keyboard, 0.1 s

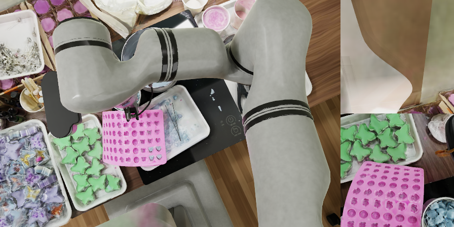R -87 601 74, 0 100 -1, -17 1 99, 11. L -601 621 127, -13 56 82, 99 1 15, 66. Camera 771, -1 100 8, 100 1 0

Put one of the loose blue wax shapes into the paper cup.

R> a4 f4 w2 x6
